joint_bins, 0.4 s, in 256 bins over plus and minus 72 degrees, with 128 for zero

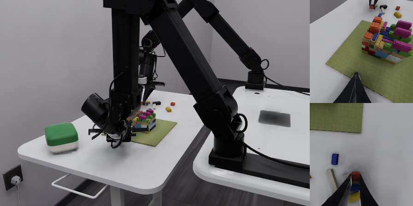R joints 15 133 91 -41 -24 -79, 416 -131 28, -2 42 -91, 100 6 0, 15. L joints -3 123 39 29 47 47, 346 155 16, 33 -75 -57, -91 -42 1, 0. Camera -72 841 409, 38 -86 -34, -91 -40 0

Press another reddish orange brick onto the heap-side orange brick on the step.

148 122 130 126 126 150 26 128 128 128 128 128 128 0
